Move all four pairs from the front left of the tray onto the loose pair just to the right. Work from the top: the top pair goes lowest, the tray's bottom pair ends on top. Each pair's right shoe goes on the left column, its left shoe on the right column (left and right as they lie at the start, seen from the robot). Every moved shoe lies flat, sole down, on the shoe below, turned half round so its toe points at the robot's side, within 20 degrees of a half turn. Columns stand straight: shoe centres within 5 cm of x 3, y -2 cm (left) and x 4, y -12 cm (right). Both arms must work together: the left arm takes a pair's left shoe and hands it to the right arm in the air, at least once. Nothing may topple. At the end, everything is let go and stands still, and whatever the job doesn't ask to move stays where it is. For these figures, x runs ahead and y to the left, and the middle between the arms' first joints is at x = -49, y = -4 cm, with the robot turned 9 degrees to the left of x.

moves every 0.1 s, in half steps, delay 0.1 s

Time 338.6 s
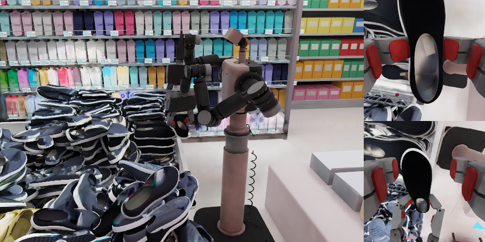C521 R491650711494598482597510524105e510585775 L496664681491585551598498520023e529628607

L500496504
hold
hold
hold
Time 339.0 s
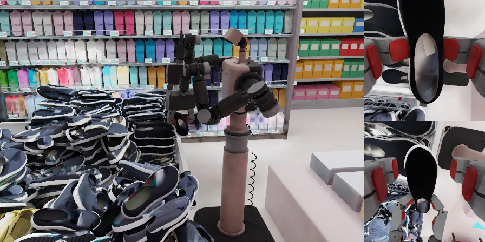C521 R491650711494598482597510524105e510585775 L496664682492585551598499518023e529626607

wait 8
R498510496502498500500 L502492502
R495520491 L504486504
R495524489502496500500 L501482506
R497526490504494500500 L501482506
R499526492 L501484506
